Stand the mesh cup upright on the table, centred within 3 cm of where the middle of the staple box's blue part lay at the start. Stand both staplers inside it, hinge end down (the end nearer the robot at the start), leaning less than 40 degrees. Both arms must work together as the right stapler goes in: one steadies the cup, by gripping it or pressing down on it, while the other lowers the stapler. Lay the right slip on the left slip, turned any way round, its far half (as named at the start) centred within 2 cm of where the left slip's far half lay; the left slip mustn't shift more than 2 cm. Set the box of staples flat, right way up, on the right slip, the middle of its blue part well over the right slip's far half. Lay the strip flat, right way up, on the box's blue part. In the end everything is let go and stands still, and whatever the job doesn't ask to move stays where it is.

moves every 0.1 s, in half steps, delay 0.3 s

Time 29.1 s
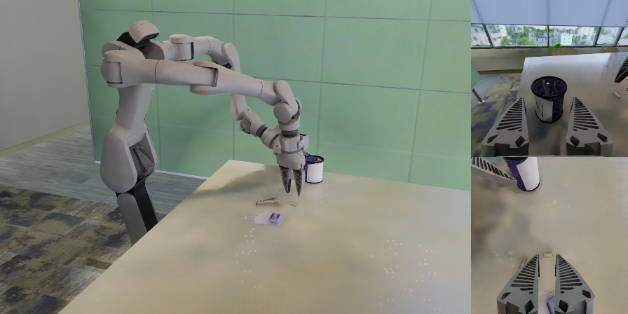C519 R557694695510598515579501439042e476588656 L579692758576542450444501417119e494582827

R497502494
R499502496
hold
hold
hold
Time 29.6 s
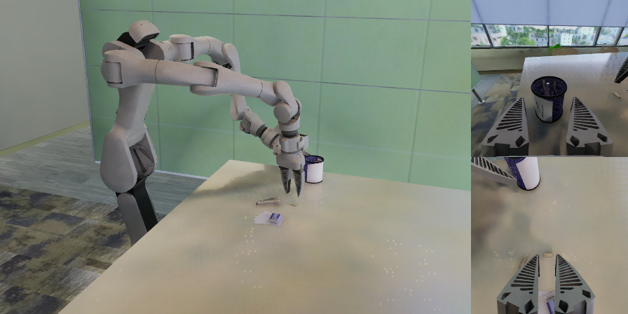C519 R556695695509598515579501439042e476589657 L579692758576542450444501417119e494582827

hold
R501516501
R503532503500502500500
R500542508
R500544508501502499500
R500534508
R500522508
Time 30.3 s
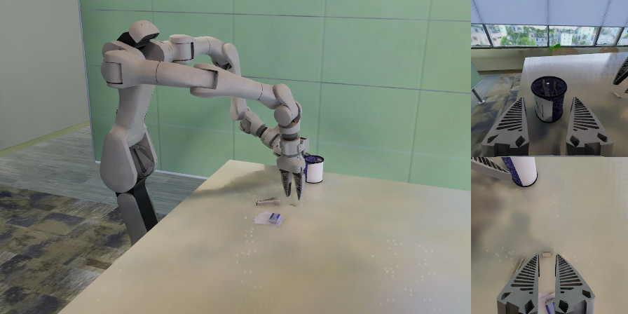C519 R557700694510599514578501438042e476591658 L579692758576542450444501417119e494582827

R503510509
R503506506
R501502504500498500495
R501502504500498500495
R501500504500500500495
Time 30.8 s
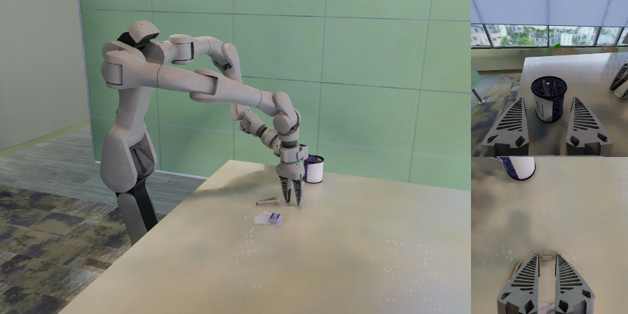C519 R557705694510599514578501437041e475595661 L579692758576542450444501417119e494582827

R500500506501500499495
R500500503500500500495
R498498504501500501495
R500498503501500501495
R500500500500500500495
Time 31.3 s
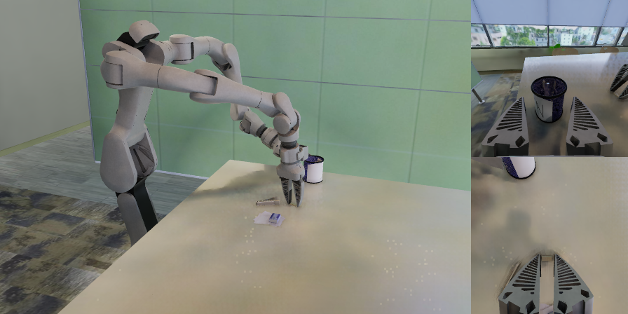C519 R557705695510599514578501437031e475595661 L579692758576542450444501417119e494582827

R501502499499500499495
R499502499500500500495
R497500500501500501495
R499498501501500501495
R501500501500500500495
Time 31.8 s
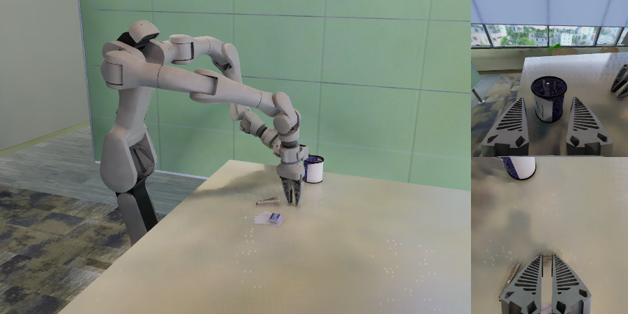C519 R557705695510599514578501437022e475595661 L579692758576542450444501417119e494582827

R503500500499500499495
R501480499499500499508
R499458499
R503440500
R504438499
